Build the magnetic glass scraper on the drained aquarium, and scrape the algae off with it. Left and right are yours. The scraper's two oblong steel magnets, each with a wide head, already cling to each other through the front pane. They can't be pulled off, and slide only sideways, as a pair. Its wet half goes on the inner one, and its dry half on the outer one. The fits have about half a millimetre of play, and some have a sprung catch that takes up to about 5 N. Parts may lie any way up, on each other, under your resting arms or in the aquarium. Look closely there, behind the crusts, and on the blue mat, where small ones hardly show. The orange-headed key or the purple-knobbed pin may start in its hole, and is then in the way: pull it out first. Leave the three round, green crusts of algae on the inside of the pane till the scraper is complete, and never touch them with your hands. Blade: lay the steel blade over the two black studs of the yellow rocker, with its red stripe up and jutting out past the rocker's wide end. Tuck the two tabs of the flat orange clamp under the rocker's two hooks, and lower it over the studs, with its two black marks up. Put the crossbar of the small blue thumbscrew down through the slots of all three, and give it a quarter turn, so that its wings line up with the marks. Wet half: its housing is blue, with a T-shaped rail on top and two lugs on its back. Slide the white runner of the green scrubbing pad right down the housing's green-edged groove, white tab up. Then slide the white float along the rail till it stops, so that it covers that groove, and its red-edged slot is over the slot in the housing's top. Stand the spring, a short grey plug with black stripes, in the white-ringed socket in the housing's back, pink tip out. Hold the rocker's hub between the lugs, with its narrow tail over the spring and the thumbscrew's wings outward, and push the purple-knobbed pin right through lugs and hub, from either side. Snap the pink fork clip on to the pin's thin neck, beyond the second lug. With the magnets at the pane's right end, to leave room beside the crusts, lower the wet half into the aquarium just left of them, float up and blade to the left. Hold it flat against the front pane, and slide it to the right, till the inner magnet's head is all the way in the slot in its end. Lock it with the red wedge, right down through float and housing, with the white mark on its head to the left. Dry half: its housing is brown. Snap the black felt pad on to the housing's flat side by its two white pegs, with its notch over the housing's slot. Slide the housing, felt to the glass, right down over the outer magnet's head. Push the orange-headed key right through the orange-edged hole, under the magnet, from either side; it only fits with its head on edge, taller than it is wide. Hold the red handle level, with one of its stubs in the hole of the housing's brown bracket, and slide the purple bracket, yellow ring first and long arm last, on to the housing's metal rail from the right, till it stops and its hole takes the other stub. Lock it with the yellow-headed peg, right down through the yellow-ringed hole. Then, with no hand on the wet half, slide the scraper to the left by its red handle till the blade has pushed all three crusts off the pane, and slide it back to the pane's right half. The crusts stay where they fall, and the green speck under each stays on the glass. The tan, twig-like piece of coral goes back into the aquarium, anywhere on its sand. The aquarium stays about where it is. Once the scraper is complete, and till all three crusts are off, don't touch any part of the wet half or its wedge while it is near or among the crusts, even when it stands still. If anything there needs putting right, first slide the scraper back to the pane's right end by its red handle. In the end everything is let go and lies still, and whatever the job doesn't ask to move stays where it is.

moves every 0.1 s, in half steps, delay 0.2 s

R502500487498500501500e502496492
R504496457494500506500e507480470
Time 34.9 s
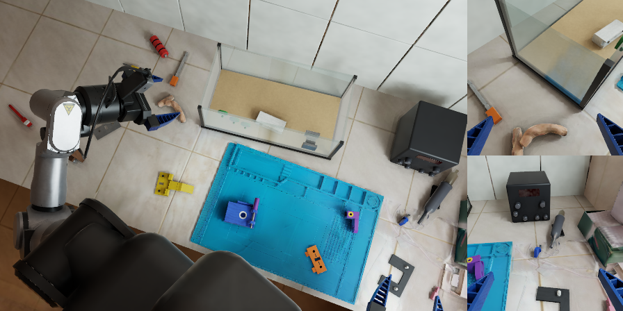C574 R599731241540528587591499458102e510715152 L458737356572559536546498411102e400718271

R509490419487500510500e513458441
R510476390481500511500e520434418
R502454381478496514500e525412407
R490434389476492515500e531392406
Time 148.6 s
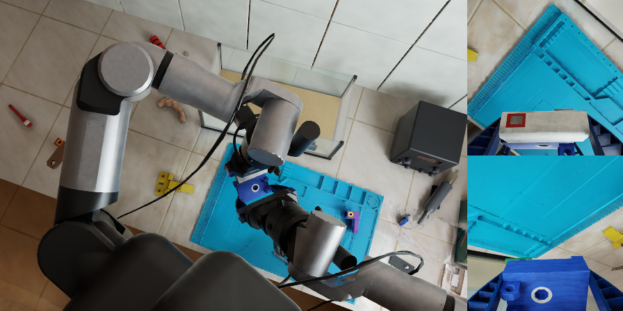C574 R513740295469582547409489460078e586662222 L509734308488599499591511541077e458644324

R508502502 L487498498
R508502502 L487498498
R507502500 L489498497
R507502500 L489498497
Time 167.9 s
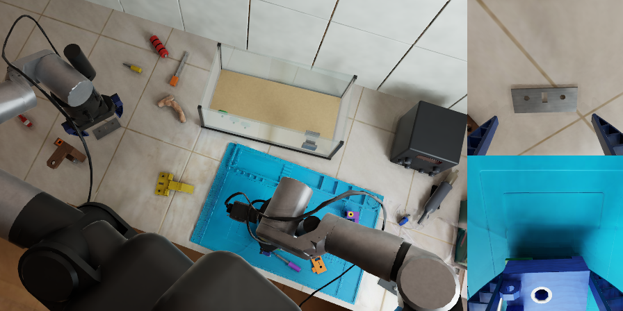C574 R524760274498600501534500594078e571657242 L411758344501600500584500554093e381655297

R500510500
R500512500
R500510500
R500500500
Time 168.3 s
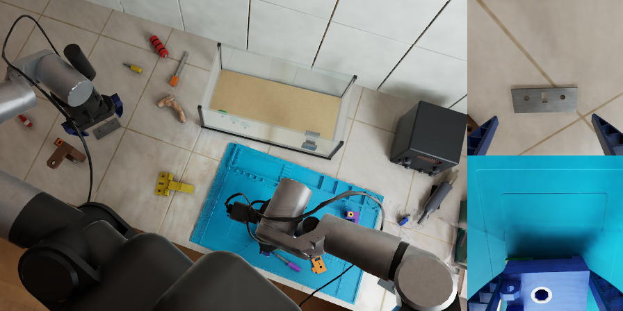C574 R524761274498600501534500594078e571658242 L411758344501600500584500554093e381655297

hold
R500498500
R502498499
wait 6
R500498500500500500516
R500498500500500500516
R498500501500500500513
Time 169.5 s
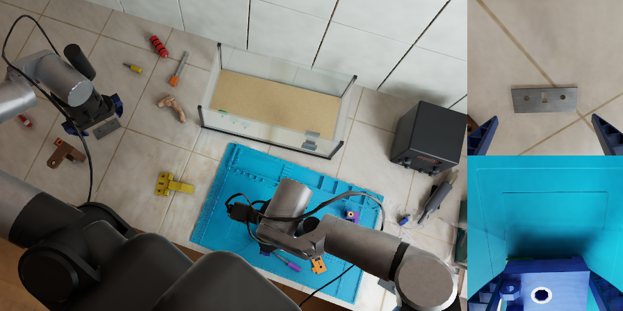C574 R524761274498600501534500594079e571658242 L411758344501600500584500554093e381655297

hold
hold
hold
hold
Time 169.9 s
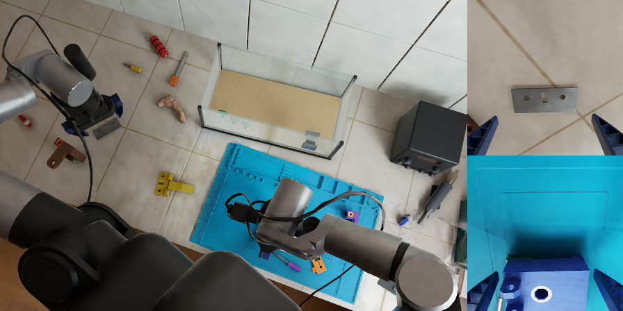C574 R524761274498600501534500594093e571656241 L411758344501600500584500554093e381655297

R500460500
R502420499
R504396507503498498460
R503390505503498498460
R501386506503498501460
R502384508503500501467
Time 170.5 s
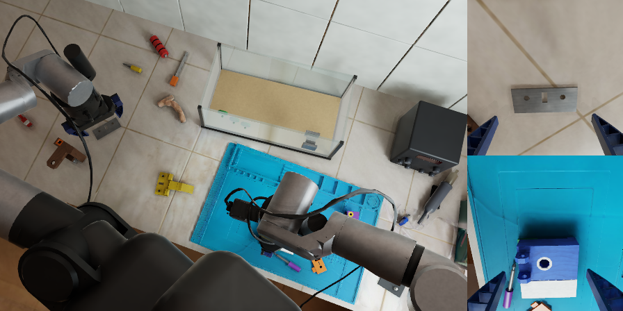C574 R524742273498600500534501594060e572646239 L411758344501600500584500554093e381655297

R502384508503500498479e491420473
R502384508503500498492e488420472
R506430510
R504478510
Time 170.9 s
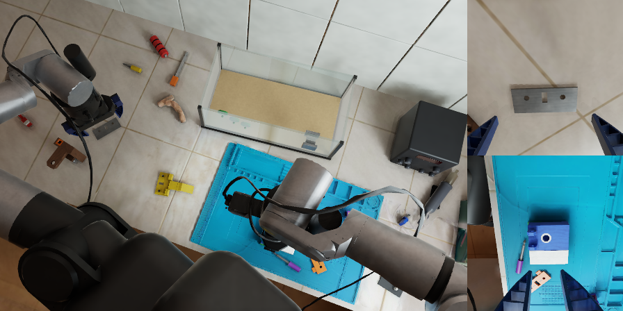C574 R524719273498600499534501594027e572634234 L411758344501600500584500554093e381655297

hold
hold
R501500502501498502500e503502498
R500502504502496503500e510510496
R499506510504494510500e519522493
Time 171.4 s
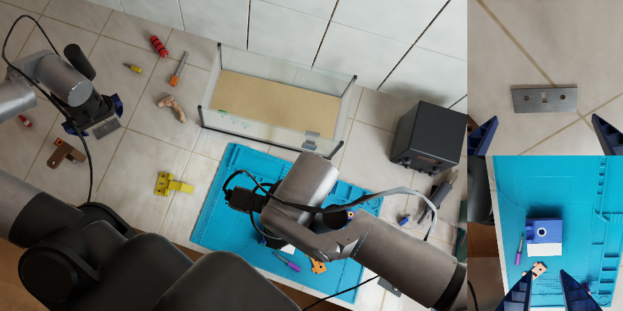C574 R524716274498600501533500594027e572631233 L411758344501600500584500554093e381655297

R499510514506492513500e526532489
R501512521508490516500e533542485
R505514523510488520500e539550479
R512516528513490520500e542560469
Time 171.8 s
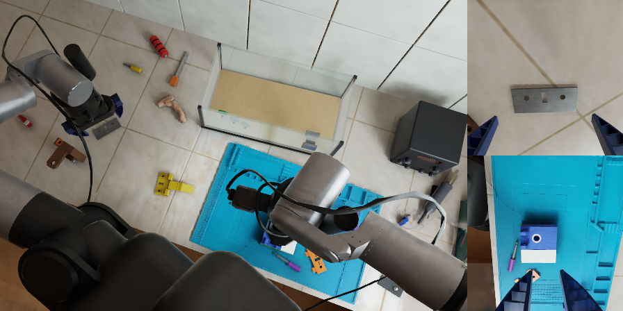C574 R524717278490599505526498596027e576637230 L411758344501600500584500554093e381655297

R522518531516492518500e544566464
R531522532519492519500e543572455
R546526528519492516500e541574444
R562532525522496513500e538576435
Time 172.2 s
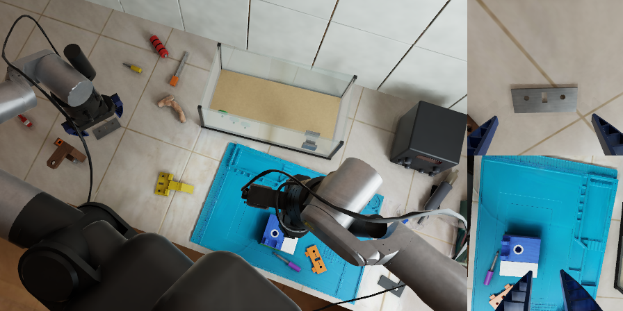C574 R528721285476596516518489598027e584649223 L411758344501600500584500554093e381655297

R580538519521498508500e531574425
R595546505520500502500e526572416
R609552494521502496500e519566409
R622560477517502490500e510558402
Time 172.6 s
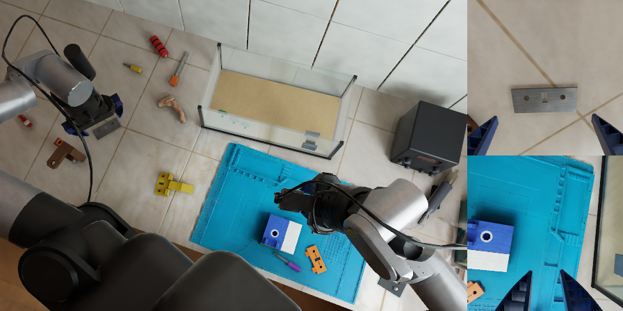C574 R544728290471591530514473595027e590663209 L411758344501600500584500554093e381655297

R632564459511502484500e503550402
R638566442508502479500e497540399
R642568422505502474500e491530398
R640566403498500471500e485518399
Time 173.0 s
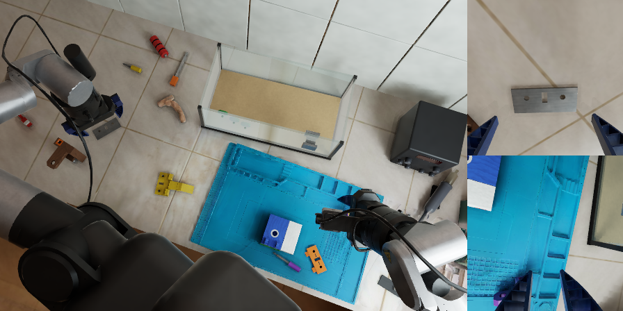C574 R571740283482590540508460591027e592674190 L411758344501600500584500554093e381655297

R633562388494496466500e482508405
R626554381489494467500e479498412
R614546372485492467500e477490420
R607536371482490467500e478484429
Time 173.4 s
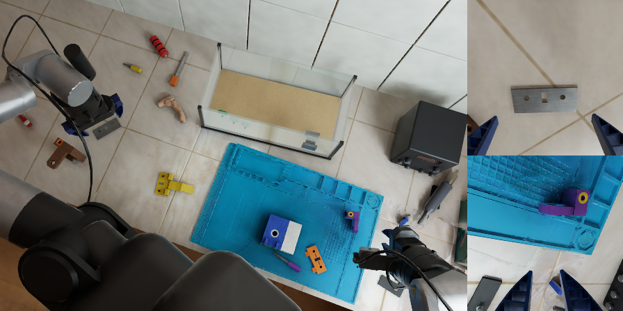C574 R599752262503593538494463593027e589676171 L411758344501600500584500554093e381655297

R593528373478488469500e479480438
R580518381476486472500e480478449
R568512393478486476500e483476457
R557506406479486478500e485476464
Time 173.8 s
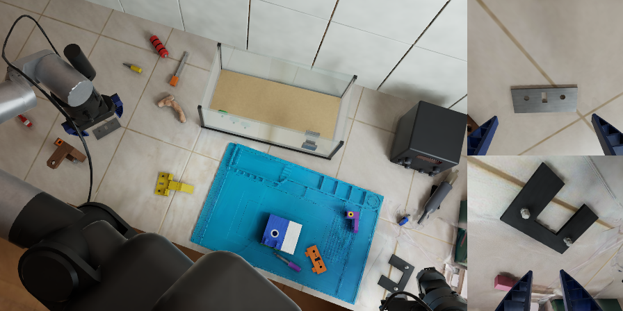C574 R620757237522594525477480595027e584673158 L411758344501600500584500554093e381655297

R546502418480488482500e488478472
R534498437483490487500e490482480
R525498457488492491500e493486485
R514498473494494494500e495490491
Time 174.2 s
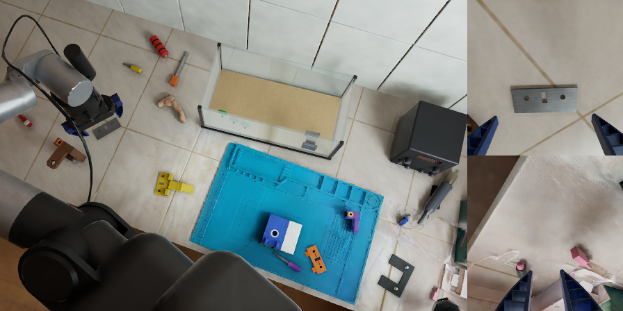C574 R630758221533593515466496594027e582669152 L411758344501600500584500554093e381655297

R506498487e497494495
R501500495
hold
hold
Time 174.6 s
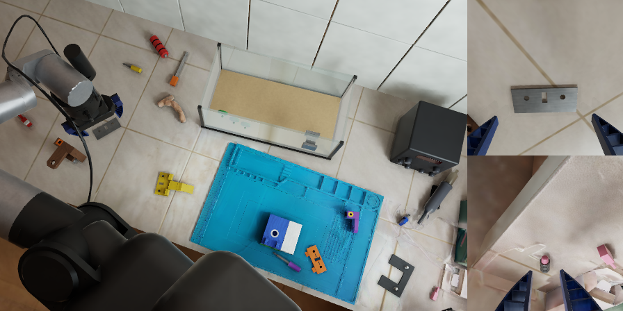C574 R632758218535593514464500593027e581669151 L411758344501600500584500554093e381655297

hold
R507514500499502498500e500518504
R514546503497504499500e499550514
R508558505e497558518
R500532504e499532510
R499506503
